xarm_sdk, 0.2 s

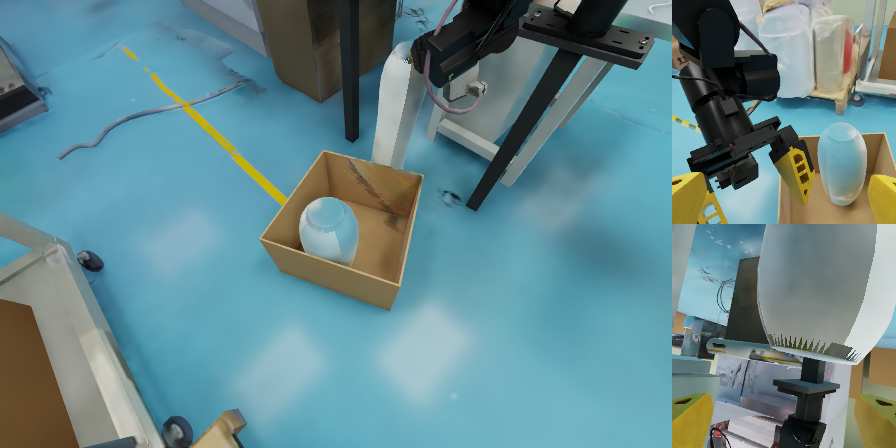R -133 -68 541, 50 67 -55, -85 51 -15, 73. L -103 -19 657, -90 -40 -19, -38 91 -13, 81. Camera -707 -315 870, 34 37 -87, 65 -76 -7
right.set_servo_cartesian([-132.7, -68.2, 540.6, -164.8, 55.3, -108.4])
right.set_gripper_position(659)
left.set_servo_cartesian([-102.7, -19.3, 657.4, -145.6, -76.7, 169.0])
left.set_gripper_position(730)

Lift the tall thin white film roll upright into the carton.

right.set_servo_cartesian([-120.8, -85.8, 513.0, -153.6, 50.5, -98.9])
right.set_gripper_position(589)
left.set_servo_cartesian([-103.0, -17.8, 649.9, -155.3, -76.5, 179.1])
left.set_gripper_position(681)
